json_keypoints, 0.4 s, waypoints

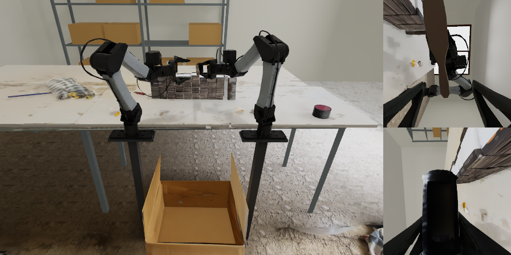R 354 -15 227, 47 88 -10, -10 -6 -99, 48. L 251 51 249, 32 -95 -2, 2 -1 100, 89. Camera -908 30 560, 87 0 -49, 0 -100 0
{"right": {"points": [296.8, -120.3, 239.1, 356.9, -13.2, 260.8, 350.3, -17.3, 193.6]}, "left": {"points": [212.2, 164.6, 250.6, 252.2, 50.6, 303.0, 249.9, 51.7, 194.3]}}

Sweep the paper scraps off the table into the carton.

{"right": {"points": [294.2, -121.9, 250.6, 353.6, -17.5, 260.3, 353.2, -17.6, 237.8]}, "left": {"points": [212.2, 164.6, 250.3, 252.2, 50.7, 302.6, 250.0, 51.5, 194.8]}}
